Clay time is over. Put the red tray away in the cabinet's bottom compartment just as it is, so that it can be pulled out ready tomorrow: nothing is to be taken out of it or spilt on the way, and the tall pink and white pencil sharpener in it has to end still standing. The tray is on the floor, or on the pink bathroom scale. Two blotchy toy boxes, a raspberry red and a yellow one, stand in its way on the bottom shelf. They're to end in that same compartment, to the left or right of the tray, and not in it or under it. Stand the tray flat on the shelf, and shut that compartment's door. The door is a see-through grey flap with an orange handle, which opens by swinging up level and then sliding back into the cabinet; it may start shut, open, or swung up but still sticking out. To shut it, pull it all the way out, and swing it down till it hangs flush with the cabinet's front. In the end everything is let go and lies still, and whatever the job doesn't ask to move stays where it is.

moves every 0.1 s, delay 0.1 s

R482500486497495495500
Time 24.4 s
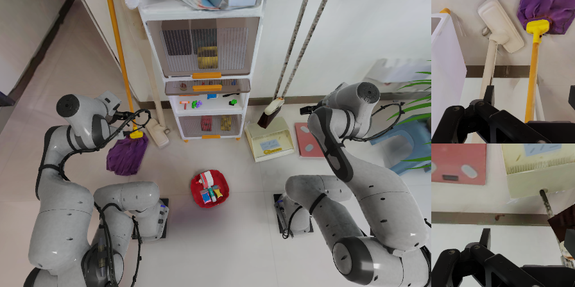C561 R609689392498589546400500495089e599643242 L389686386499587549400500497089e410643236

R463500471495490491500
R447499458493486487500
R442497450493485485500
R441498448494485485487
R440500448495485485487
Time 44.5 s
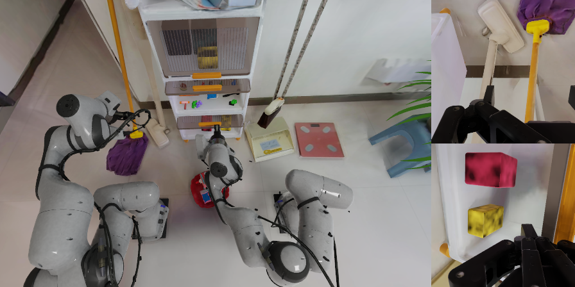C561 R498723396499548588497412548000e551683238 L389686386499587549400500497089e410643236

R498513484499498502500
R499529487497497501500
R503543494495497501500
R507550503493497502500
R508552511492497502500
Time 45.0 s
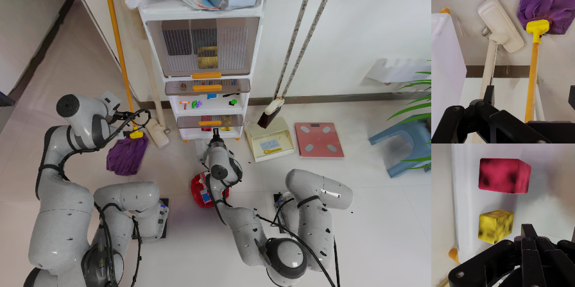C561 R497734394495550587494413550000e547679243 L389686386499587549400500497089e410643236

R507552515490497502500
R502551516489496503500
R497534510490497504500
R494516504492499505500
R493502499493499505500
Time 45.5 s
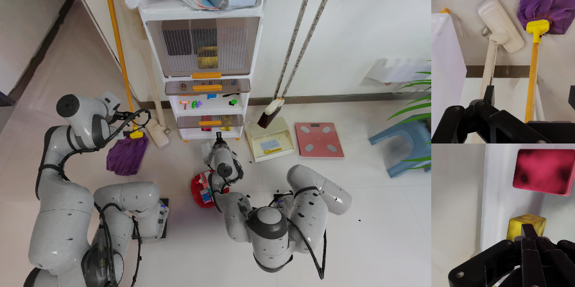C561 R500751401494556583491417555000e537668257 L389686386499587549400500497089e410643236

R493498493495499503500
R496500491497499502500e506488501
R498501493
R500501495
R501500497
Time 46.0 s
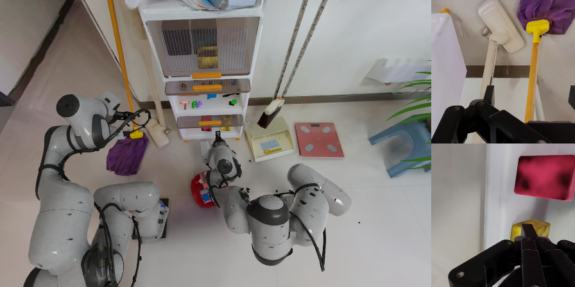C561 R498751399491558581493419558000e537662262 L389686386499587549400500497089e410643236

R502499499
R503499499
R503499500
R503499500
R502499500
hold
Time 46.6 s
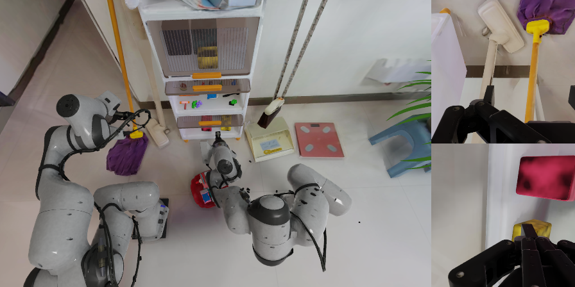C561 R498751399491559581493419558000e537661263 L389686386499587549400500497089e410643236

hold
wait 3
R502504520502497500500
R503510540503495500500
R504518558503493501500e479466619
R500519571502493503500e480477626
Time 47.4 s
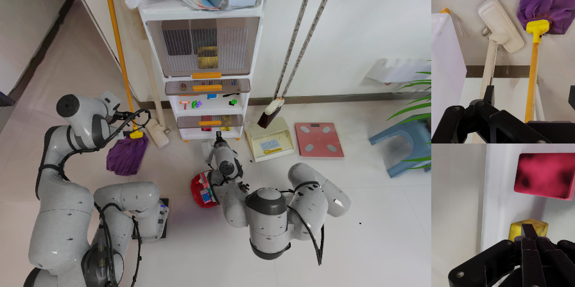C561 R500754405490554583487416553000e534659274 L389686386499587549400500497089e410643236

R489515575503493506500
R479515569504493507500
R461516556504492506500
R450519545505492505500
R443521536505493504500e474556512
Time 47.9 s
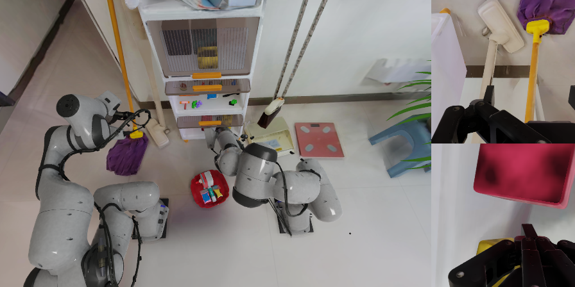C561 R495753431480549585487413547000e527657305 L389686386499587549400500497089e410643236

R441524531505494503500e473561504
R443526529504495501500
R444525530504497500500
R445524529503497500500
R447522529503497500500
